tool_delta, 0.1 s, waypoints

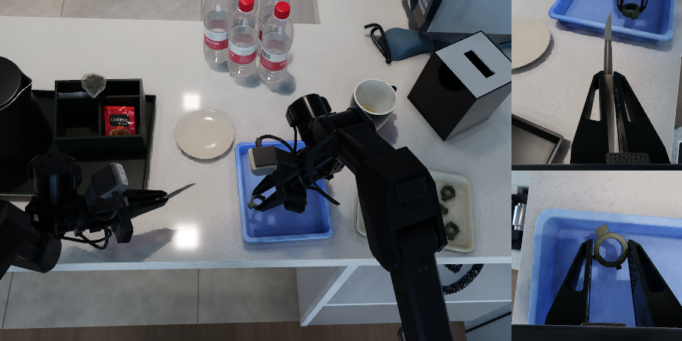R 73 836 388, -61 78 -17, -17 8 98, 27. L -102 796 365, 88 31 36, 38 0 -93, 8. Camera 885, 7 88 47, 100 -8 0

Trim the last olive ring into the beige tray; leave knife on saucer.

R512499476493523552473 L500500500500500499492
